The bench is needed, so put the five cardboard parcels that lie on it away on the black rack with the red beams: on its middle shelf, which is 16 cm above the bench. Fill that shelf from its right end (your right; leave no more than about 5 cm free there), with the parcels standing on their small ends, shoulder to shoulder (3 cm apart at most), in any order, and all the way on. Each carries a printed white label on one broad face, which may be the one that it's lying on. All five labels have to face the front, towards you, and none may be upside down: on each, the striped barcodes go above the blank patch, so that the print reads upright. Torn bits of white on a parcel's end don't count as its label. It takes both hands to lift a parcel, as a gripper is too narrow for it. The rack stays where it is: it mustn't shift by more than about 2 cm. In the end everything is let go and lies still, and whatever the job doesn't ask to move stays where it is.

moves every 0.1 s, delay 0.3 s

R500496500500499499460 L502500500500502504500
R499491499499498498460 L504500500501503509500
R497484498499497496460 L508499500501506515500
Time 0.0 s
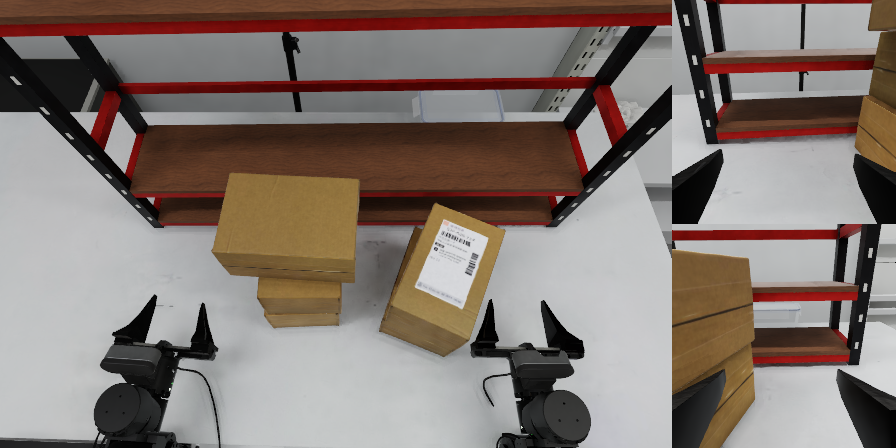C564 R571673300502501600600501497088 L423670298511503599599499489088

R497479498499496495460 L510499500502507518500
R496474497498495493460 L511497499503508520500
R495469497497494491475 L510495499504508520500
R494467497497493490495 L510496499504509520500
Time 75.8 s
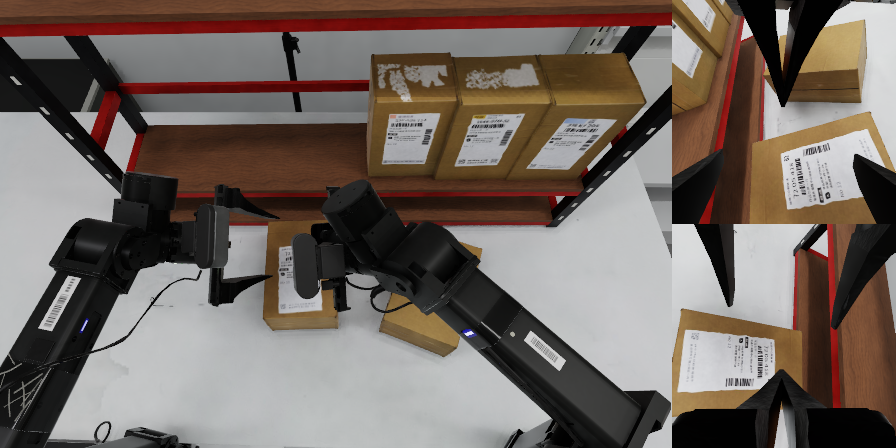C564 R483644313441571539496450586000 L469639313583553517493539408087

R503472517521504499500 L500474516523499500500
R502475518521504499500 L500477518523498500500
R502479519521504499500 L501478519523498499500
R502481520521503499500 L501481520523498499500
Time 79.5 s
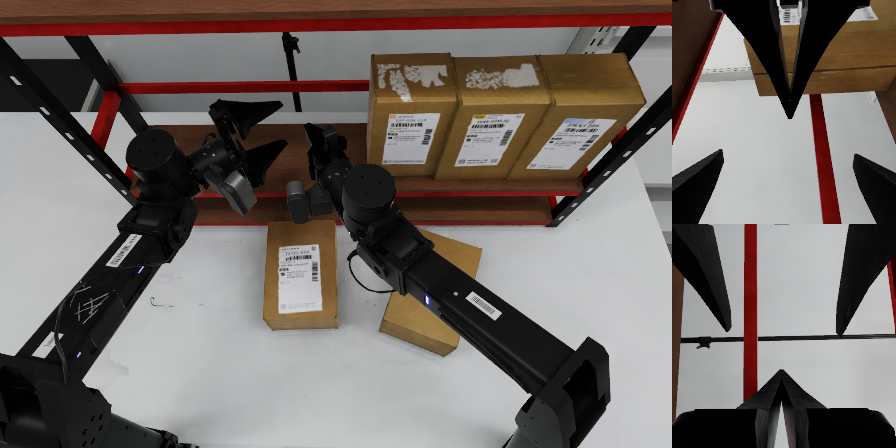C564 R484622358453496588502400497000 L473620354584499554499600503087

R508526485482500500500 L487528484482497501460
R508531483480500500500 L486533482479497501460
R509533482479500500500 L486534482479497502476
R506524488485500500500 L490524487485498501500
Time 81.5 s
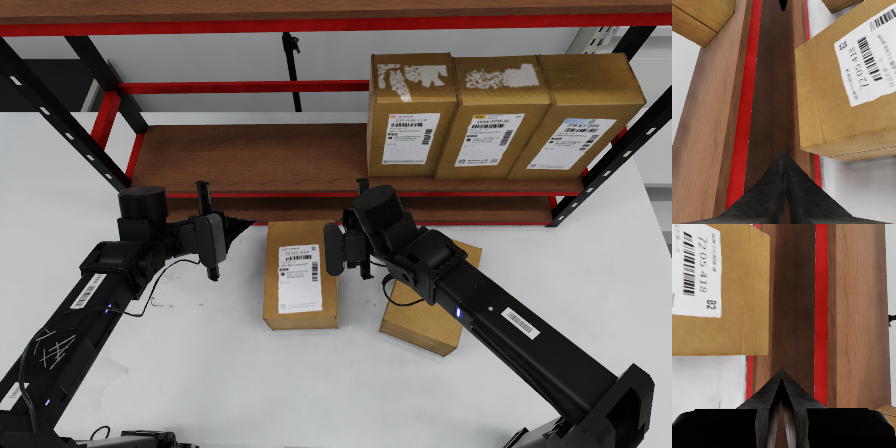C564 R497666336456567560498433574000 L454662333574552544499565424000

R501511492492499501500 L498508493494500500500
R501508493493499501500 L498507494495500500500
R500506494494499501500 L498507495495501500500
R500507493494499501500 L498506496496501499500
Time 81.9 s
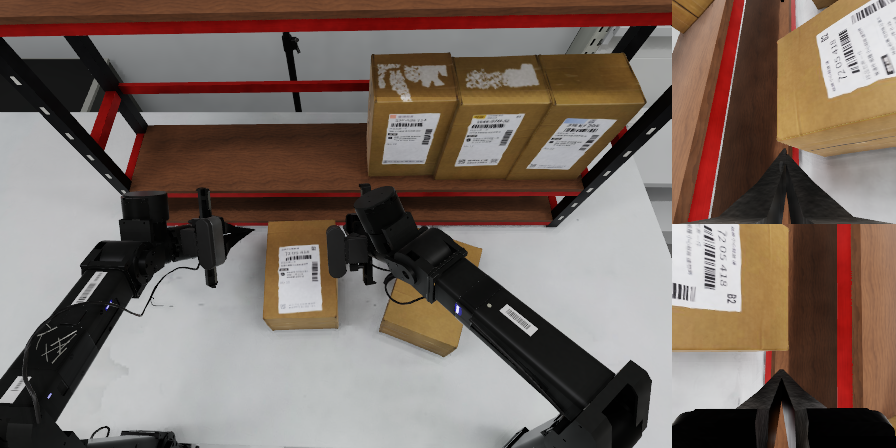C564 R498671334457572554497439580000 L453666331573556540500558419000

R500505493494499502500 L499506495496501499500
R500503495496500502500 L500502496
R499502496497500501500 L501500496
R498501496 L502499497
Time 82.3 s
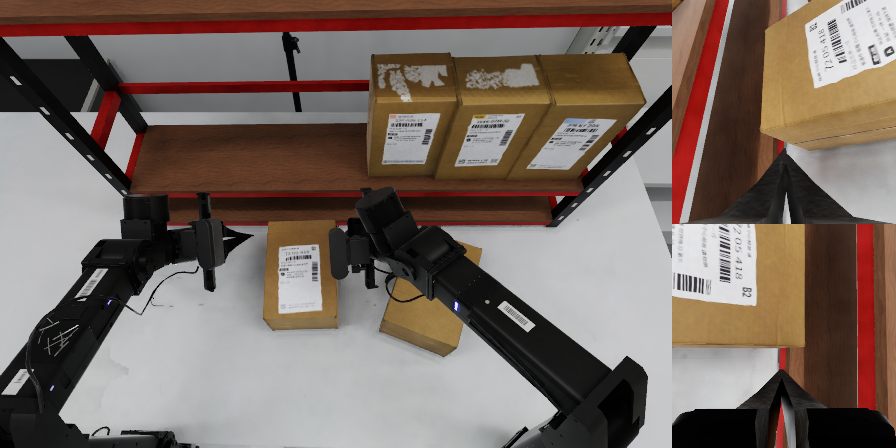C564 R499674332457576549497444583000 L452669330572559537500553415000

R498500496 L502498497
R498499497 L502498497
R498499497 L503498497
R498498498 L502498498
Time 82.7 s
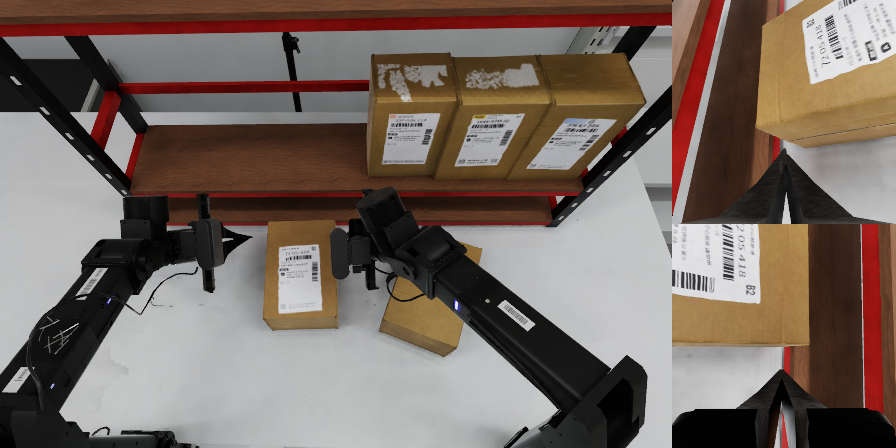C564 R500674332457576548498446584000 L451670330572560536501551414000

R498498498 L501499499
R499498499
hold
hold
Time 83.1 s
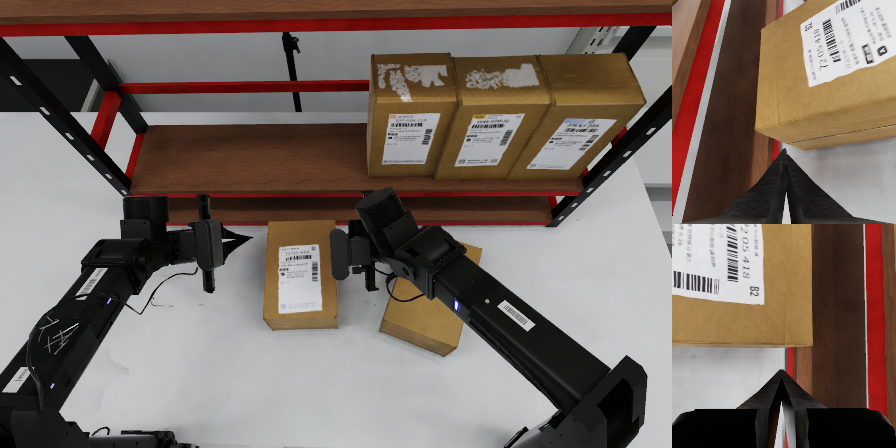C564 R499675331457577547498447585000 L452670329573559535500551414000

hold
R500508500502500500500 L503510500502500500500
R499517501504500500500 L505519500505499500500
R496528501507500500500 L508529501507499501500
R494532503509500500500 L509532504509499501500
R495520504508500500500 L506521505507498501500
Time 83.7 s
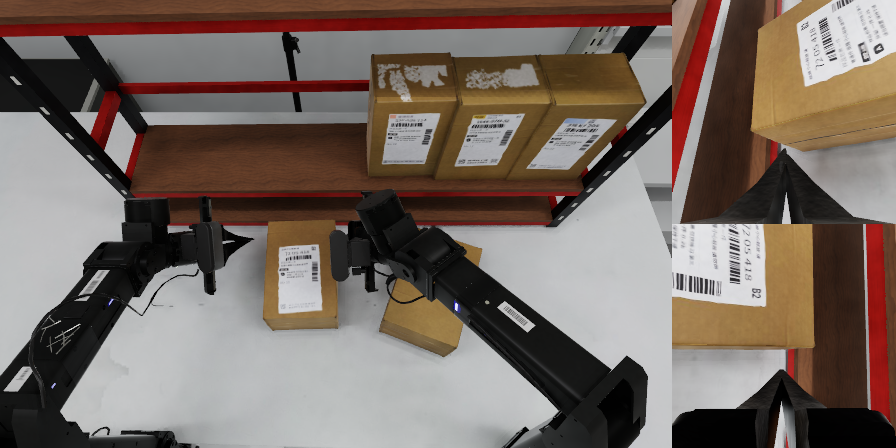C564 R499676330456576547498447584000 L452672329573558536500552415000

R494517505508500500500 L505518506506498501500
R493523504508500500500 L507521505507498500500
R485517499505498501500 L513516501504501499500
R478502497503496503500 L518502499503503497500
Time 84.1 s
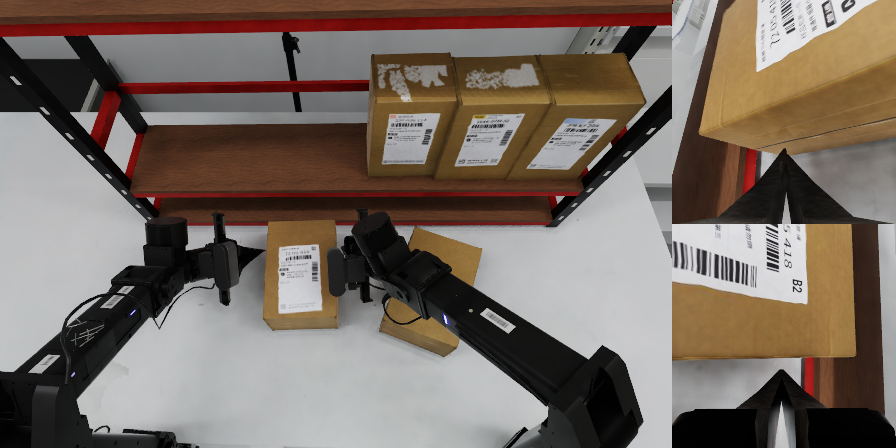C564 R497686330455573551498441581000 L455682328573556539499558419000

R470489493503492508500 L522491495502506495500
R459483486501486513500 L528487490502511492500
R460483486501486513500 L527487489501511492500
R461466485504487513500 L526469488504511492500
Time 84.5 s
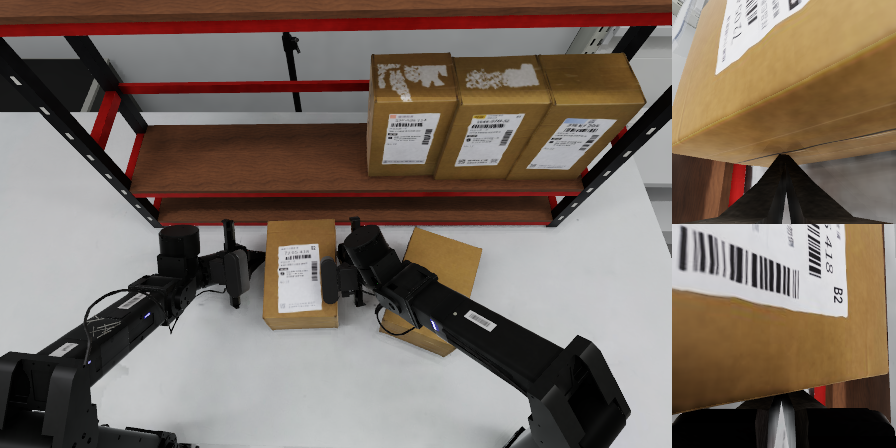C564 R494691330455570556497437577000 L458687328573554542499562422000

R462447484506487513500 L526451487507511492500
R463437489509486514500 L527440492511512491500
R462436494511486514500 L528440498514512491500
R462440501512485513500 L529443504515512492500
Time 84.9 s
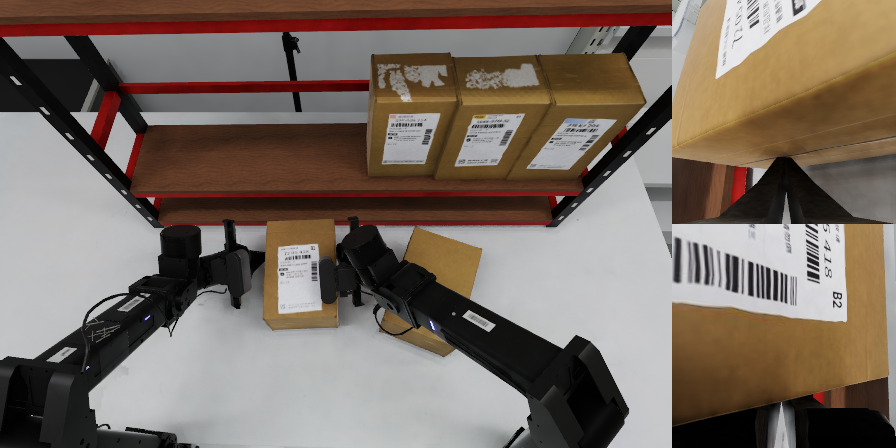C564 R493691330456570556497437577000 L459687328572555543499562422000

R462440507513485512500 L530442509516513493500
R462443501515484512500 L530444503518513493500
R463449493515484512500 L531450493519513494500
R464455475516485512500 L530456476520513494500
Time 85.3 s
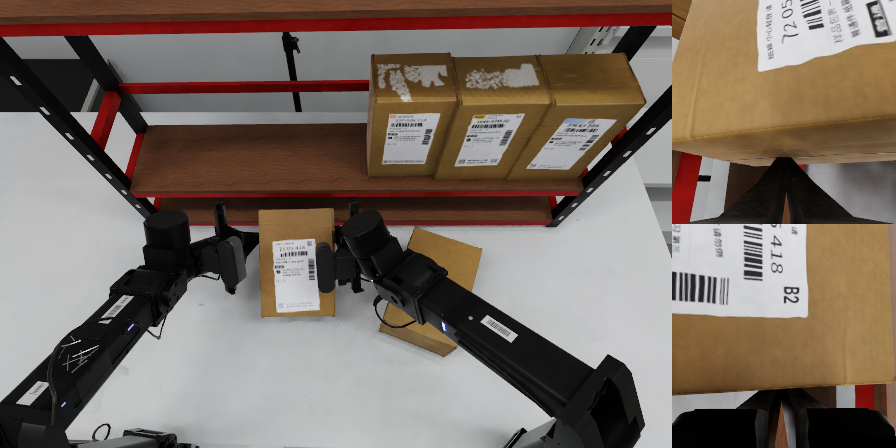C564 R493673335456563564498428569000 L458669333570549552500573432000

R465456461517486514500 L529459462522514493500
R465460462514486515500 L528465464518514493500
R465470460512485514500 L528476461514514494500
R467480453510485512500 L528486453512514495500
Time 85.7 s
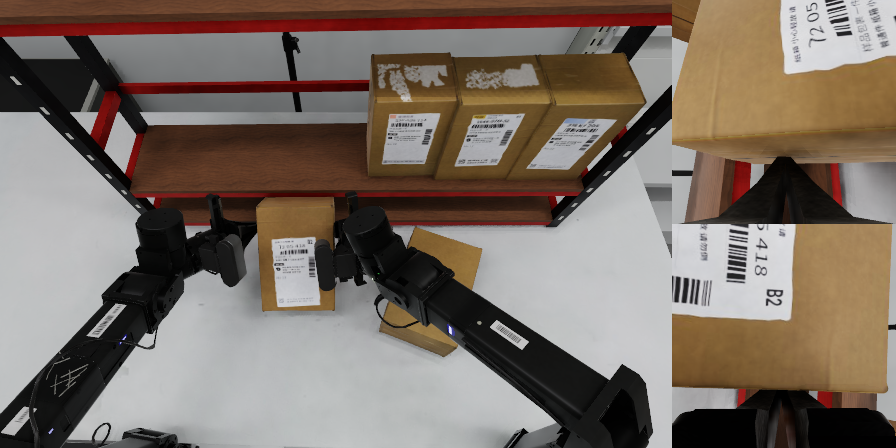C564 R493666334456557569494421561000 L458661331567543560499582442000

R467482457508485511500 L527488456510514495500
R468486461507485511500 L527491461508515495500
R469488462506485511500 L527492463508515495500
R470489463505485510500 L527493464507516495500
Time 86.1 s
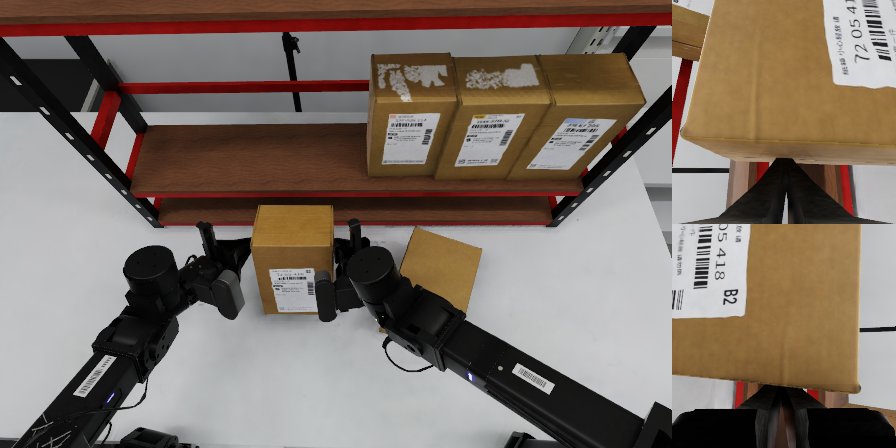C564 R493662325455547576496414551000 L458657322566534567499589455000

R469489471503485509500 L527493471505516495500
R469475479503485511500 L527479478505516494500
R469462483504485513500 L527466481506517494500
R469463484504485513500 L527468483506517494500
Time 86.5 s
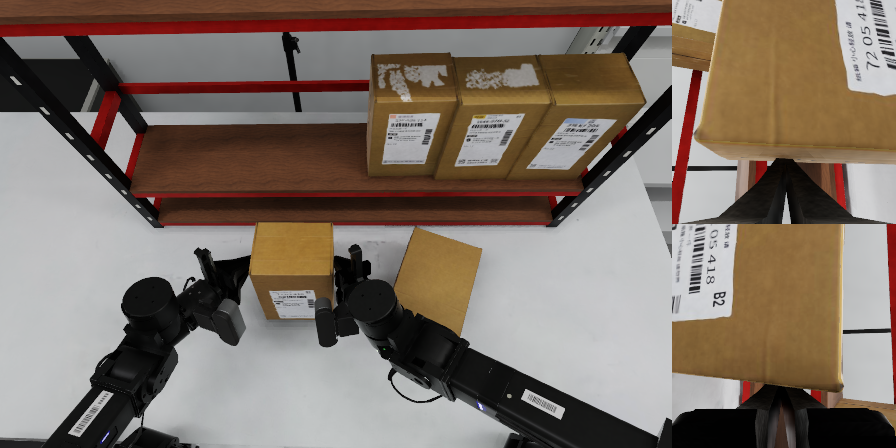C564 R493662317455541579496411545000 L459658314565529570499593463000

R468468485504485513500 L527472484506517493500
R468475484503485512500 L527480483505517494500
R468476484503485511500 L527481483505517494500
R468476484503485511500 L527481483505517494500
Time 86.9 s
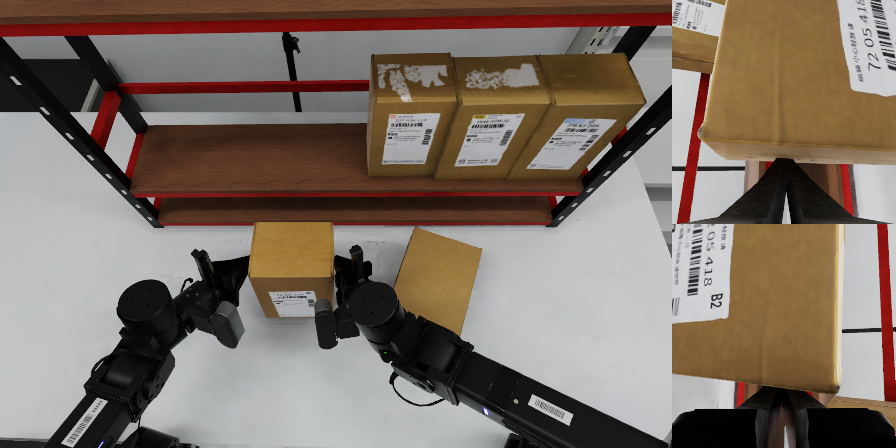C564 R493659316455540580497410544000 L459655313565528571499593464000

R468476484503485512500 L526481483505517494500
R468476484502485512500 L526480483505517494500
R468476484502485512500 L527481483505517494500
R470462486505486511500 L529465486505517494500
R472448489507487511500 L531450489505517494500
R474433492510487511500 L533434492505516494500
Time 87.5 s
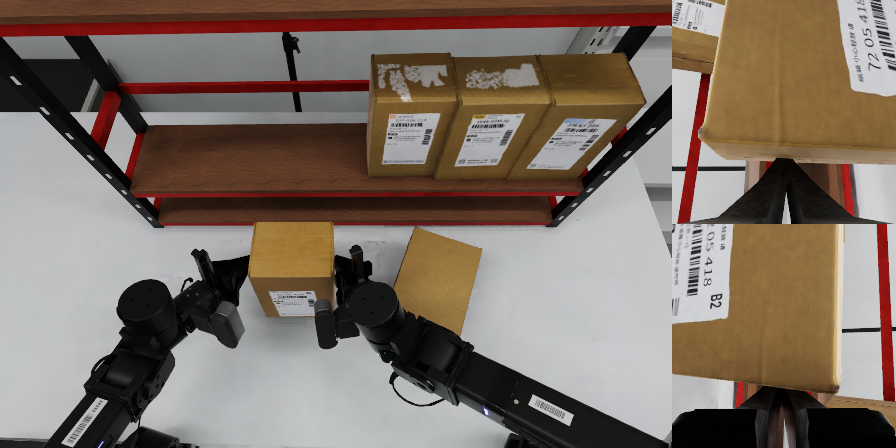C564 R494659316455540580497410544000 L459655313565528571499593464000

R475429493511487510500 L534431492504516495500
R474429495511487508500 L534431493503517495500
R473431497511487507500 L534434494502517495500
R470435503511487506500 L534437499502517495500
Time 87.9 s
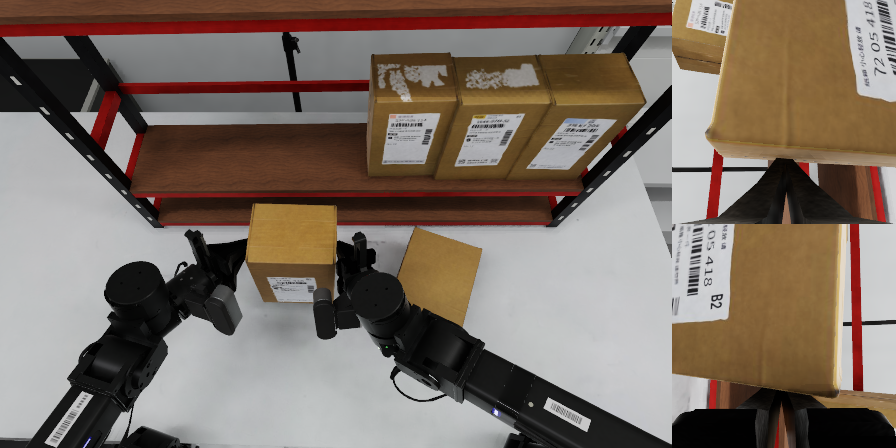C564 R495646319458534584499407537000 L460641316564527572499594465000

R468439508511486506500 L533440502502517495500
R464448517512485505500 L532449512501518495500
R459456524513484505500 L531457520501518495500
R457469525512483505500 L531470520502519495500
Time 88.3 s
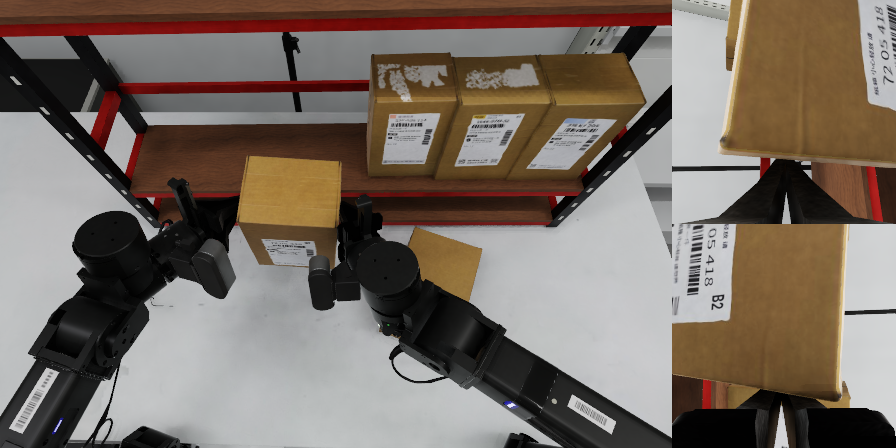C564 R497624326464524590499403526000 L462619324563527573499594466000

R456477522511481505500 L532478515503520495500
R456480519511481505500 L534480512503521495500
R456482519511481505500 L536482512504522495500
R455485518511480505500 L538484511504522494500
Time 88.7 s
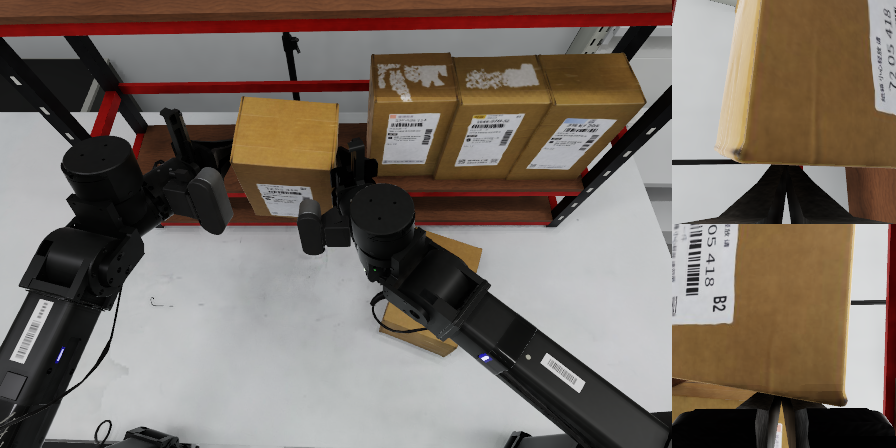C564 R497614339469516594499401517000 L461610338560528575499594465000

R455487515510480504500 L540485508504522494500
R455486503509479504500 L541484497504522494500
R455487498509479504500 L542483492504523493500
R455488498508479504500 L543484491504523493500
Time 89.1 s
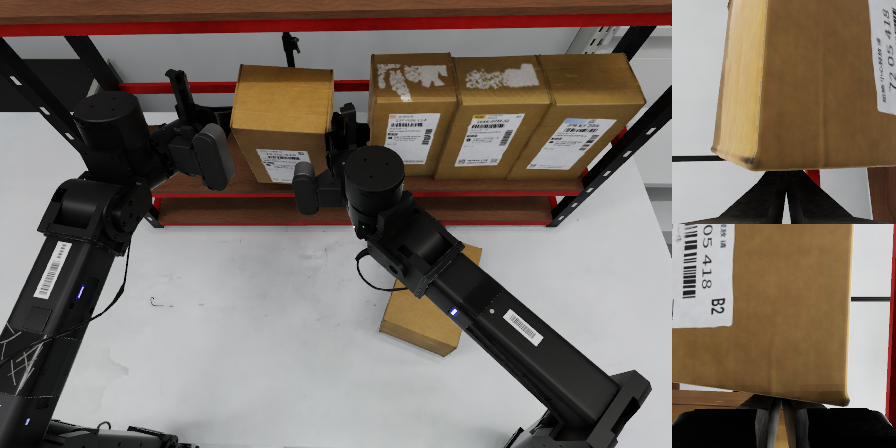C564 R495613356472509596498400509000 L460610354558530575498593464000

R455490497508478504500 L543485491504523493500
R455491494507478503500 L544485489504523494500
R454490491507478503500 L544483486505523494500
R453489489507478502500 L544482484505523493500
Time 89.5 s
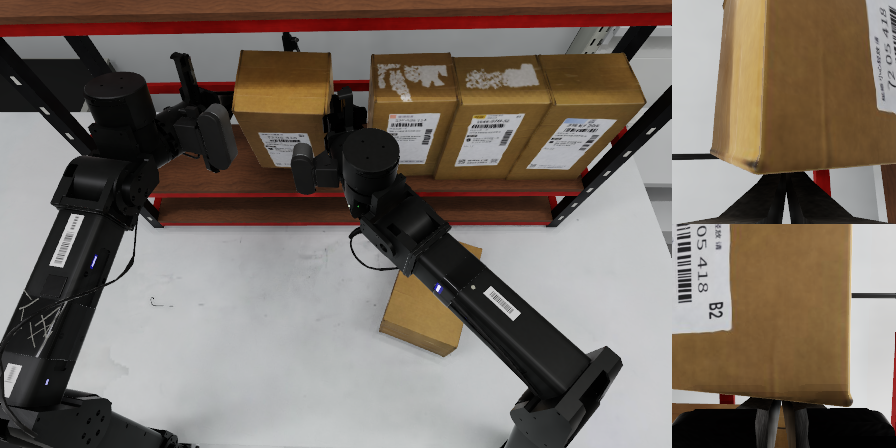C564 R495612363473505596499400505000 L459610361558530576498593464000

R453490488506478502500 L544483483505523493500
R453490487506478502500 L545482483505523493500
R453490487506477502500 L546481483505523493500
R453490486506477502500 L546482482505523493500
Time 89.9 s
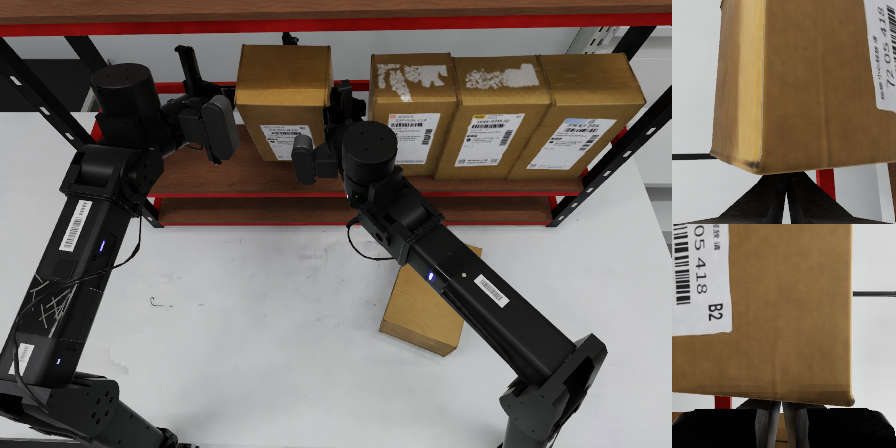C564 R495613368474503597499400502000 L459612366558531576498593464000

R453490483506477502500 L545482478504523493500
R453490481506477502500 L545481476504523493500
R453489480505477502500 L545481475505523493500
R453491480505477502500 L545482475504523493500
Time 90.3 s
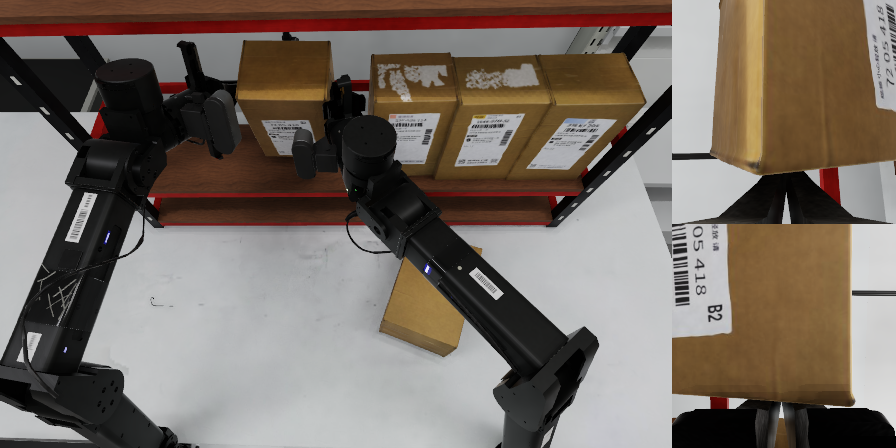C564 R495614370474502597499400501000 L459613369558530576498593464000

R453491480505477502500 L545482476504523494500
R453491480505477502500 L545482475504523494500
R453491480505477502500 L545482475504523493500
R453492480504477502500 L545482475505523493500
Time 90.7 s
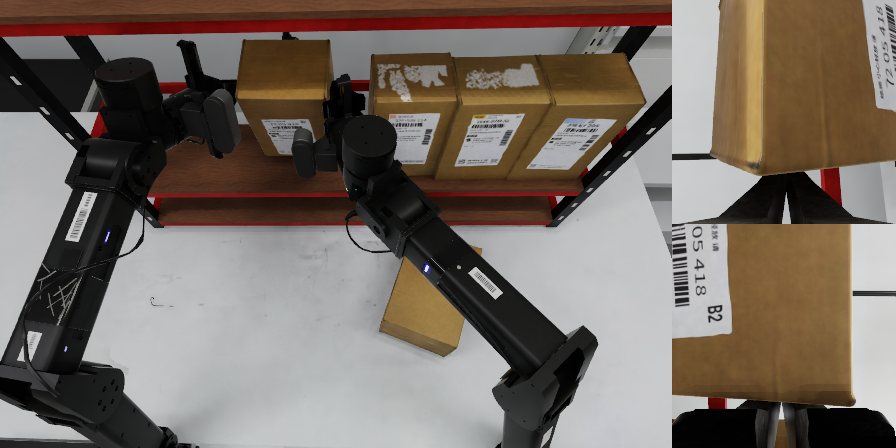C564 R495613371474501597499400501000 L459612369558530576498593464000

R453492479504478502500 L545483476505523493500
R454497468504478502500 L544488464504522493500
R454502457504478502500 L542492451504522493500
R455501459504478502500 L542490453504522493500
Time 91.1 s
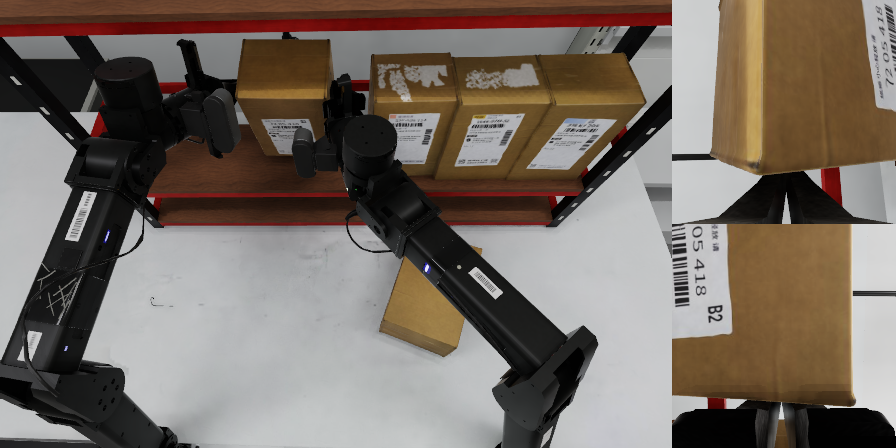C564 R495613371474501597499400501000 L459612369558530576498593464000

R457496466505480503500 L544484462505522493500
R461503477504483502500 L542491473504520494500
R464511483502485500500 L539500480502518494500
R468510496501486500500 L536500493502517495500
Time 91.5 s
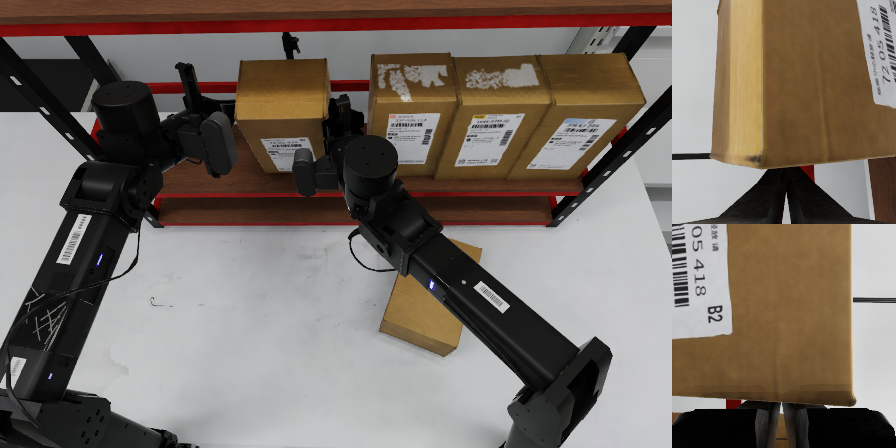C564 R494617365471502596499400501000 L458616362558532575498593463000

R469510507501487499500 L533501504501515495500
R481509512500491499500 L523502510501511497540
R491506510500495499500 L511502509500506498540
R493503505500495499500 L509501504500505498540
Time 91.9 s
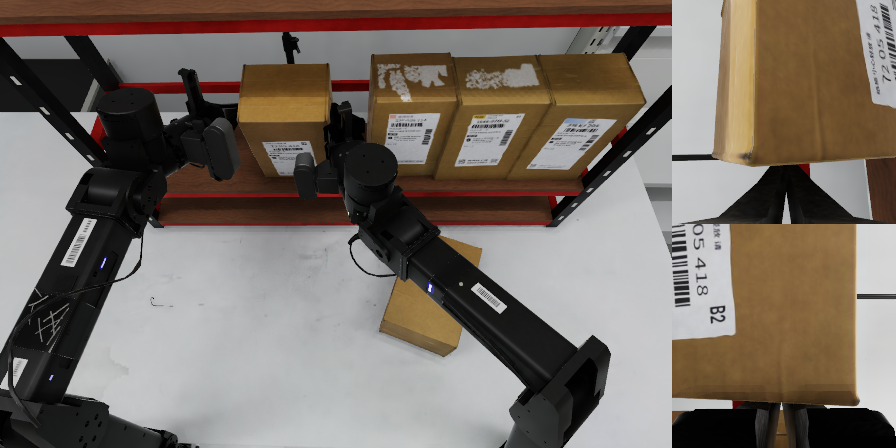C564 R495619366474500596500400500000 L459618363559530575498593464000

R503501500501497500500 L501508501493504499540
R515500497501499500500 L492514500487502499540
R516497483 L493521498486500500527
R512493471 L497522499489499500511
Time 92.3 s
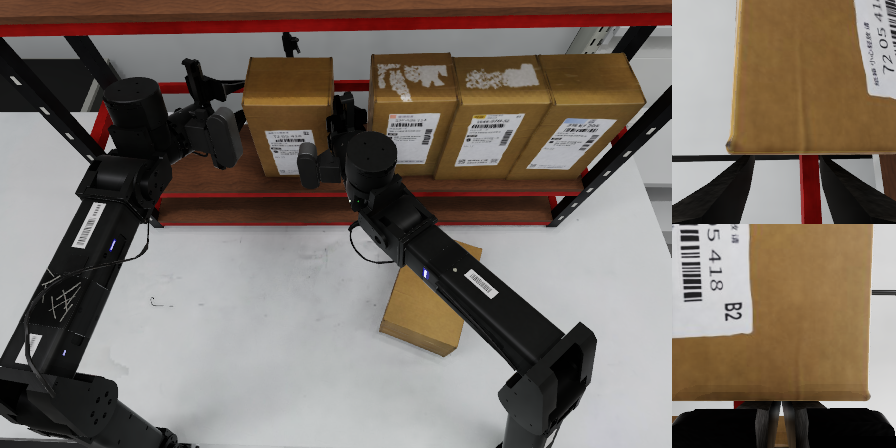C564 R496621371474501596499400501000 L459618368560529574498593464052

R506493476 L501515500494499500500
R506496475 L502514501494499500500
R509499471499503499500 L502517500493499499500
R507497476 L501515501494499499500
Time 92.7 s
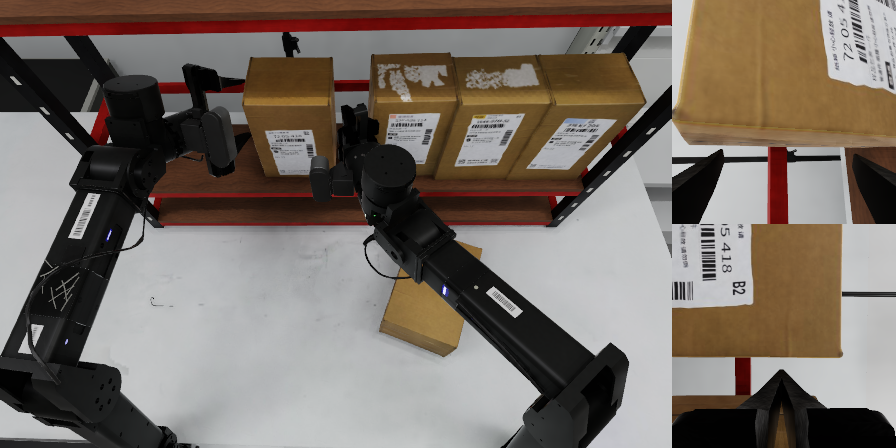C564 R499619363471500596500400500000 L457625367561540568497587451087

R511504483498503500500 L516511499497501499500
R516516487494504500500 L530511497499503498500
R512513491495504501500 L525508498
R514513488494504502500 L529505497499502498500
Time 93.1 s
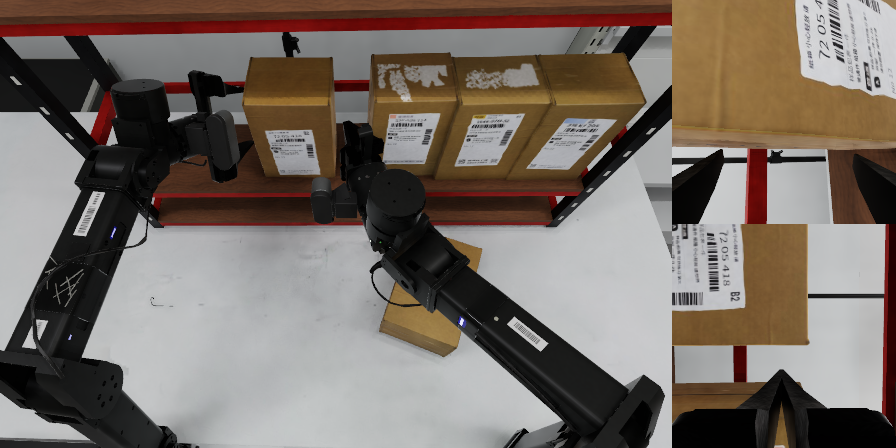C564 R500617353471500596500400500000 L458629366562544566497584446087

R518519483492503502500 L532502499
R520521481491504502500 L541501497499504498500
R519520482492504503500 L546499493499507496500
R517519485493504502500 L541498492499507496500
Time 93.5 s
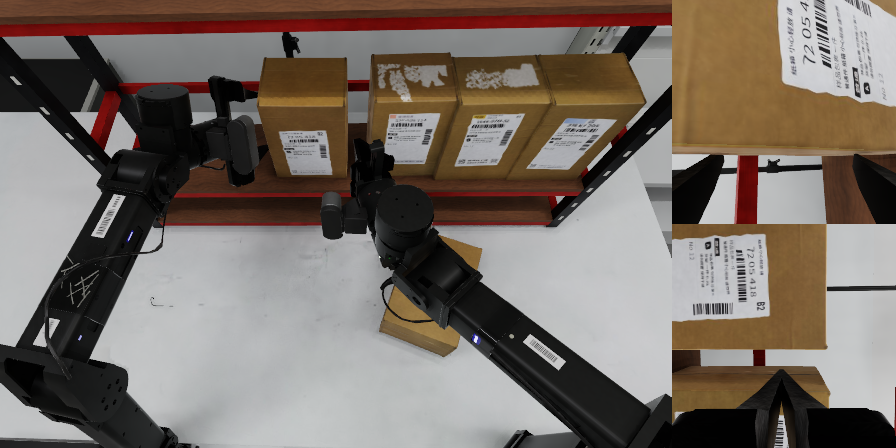C564 R505622348472507596501400507000 L466631366562544566497584446087

R519520482492504502500 L538496489499510495500
R522522478490504503500 L545494482500516493500
R517516484493503502500 L543495480500516493500
R513514489494503502500 L527496486500511495500
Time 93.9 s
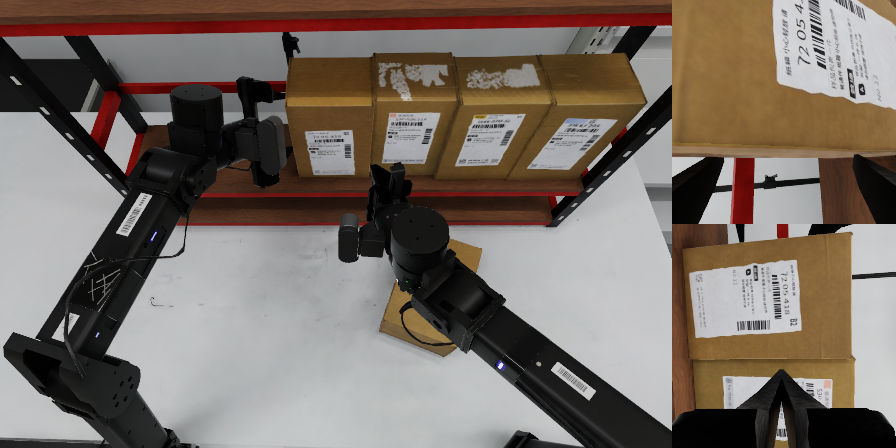C564 R511629340474516595504402517000 L475631365563544564497584445087

R512514489495503501500 L512498493500505498500
R514514487494503501500 L498500499500500499500
R514513487494503501500 L486502505501496501500
R518518483492503502500 L484505492499497502460
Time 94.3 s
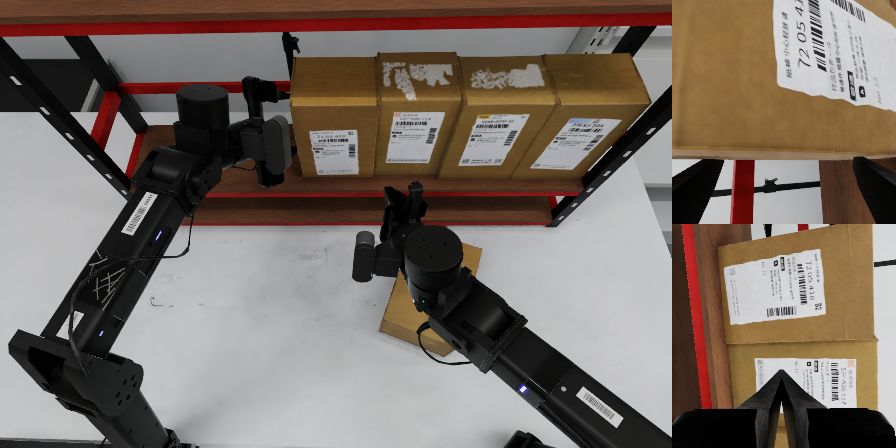C564 R515633335475523594506403525000 L477631365563544564497584445087

R522523478491504502500 L485508478498499502460
R517517484493503502500 L492504481499500501460
R515515487494503502500 L495505479499501500460
R515516486494503502500 L494510472498502501460
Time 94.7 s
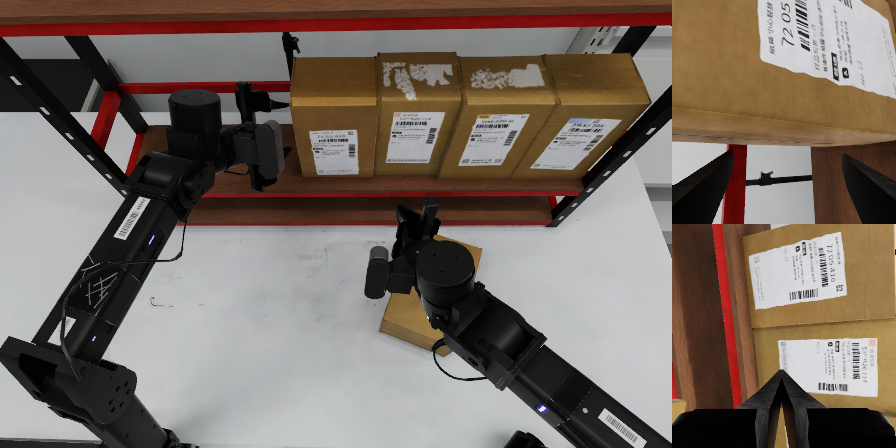C564 R521639328477531592509406534000 L473633363562546564497582444063

R517518483493503502500 L494510466498503501476
R516518483492503502500 L499509466498503501500
R516518483492502502500 L504512467497503501500
R516518483492502502500 L508513467496504501500
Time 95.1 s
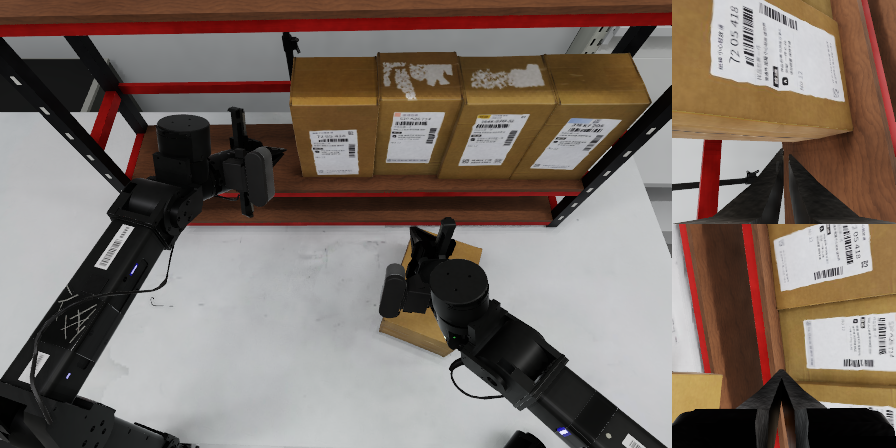C564 R526644322478537590512409540000 L471636353563548561495581441004

R512513489495502501500 L506508479497502501500
R511513489495502501500 L511509481497502501500
R514515486494502501500 L516513477497503501500
R516517482493502501500 L519516473496503501500
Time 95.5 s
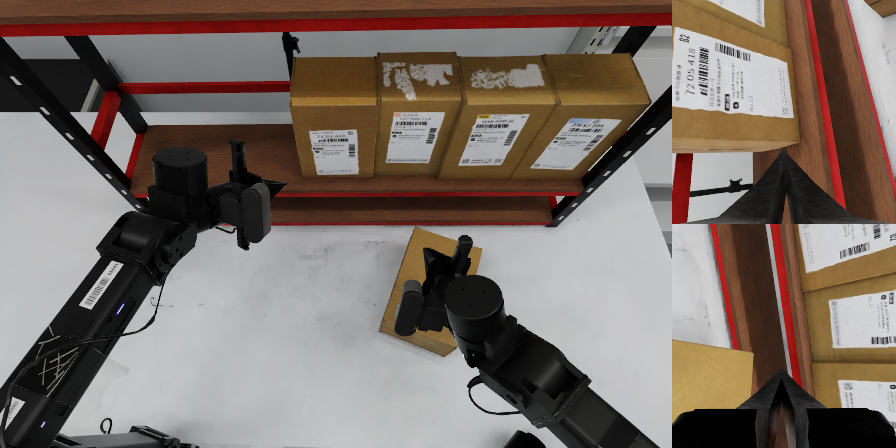C564 R532651315478546586515414549000 L472640339565552555491578438000

R511513488495502501500 L511509484
R511513489495502501500 L514509486498501500500
R514514486494502502500 L519512483498502500500
R516517483493502502500 L524516478497503500500
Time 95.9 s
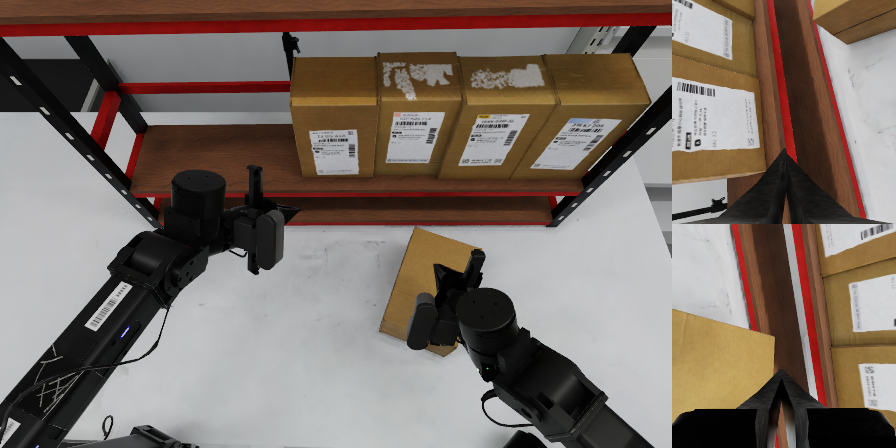C564 R536655310479551583517418554000 L477644330567555549486575435000

R511513488495502501500 L515509488
R510513488495502501500 L516509489499501500500
R513514486494502501500 L520513486498502500500
R516517483493502501500 L525517481497503500500
